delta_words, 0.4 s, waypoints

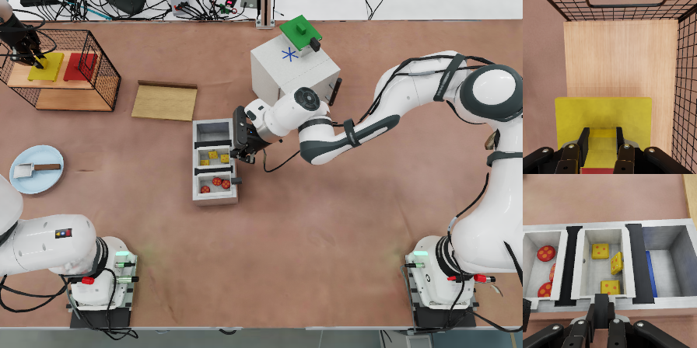R -84 945 419, -57 82 -5, -7 1 100, 17. L -723 828 696, -1 100 -1, 4 1 100, 32. Camera 1044, 0 94 34, 100 0 0

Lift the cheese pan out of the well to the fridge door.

R right 1 up 9 away 1 tipright 1 close 16 L right 1 up 5 near 85 tipaway 0 close 32
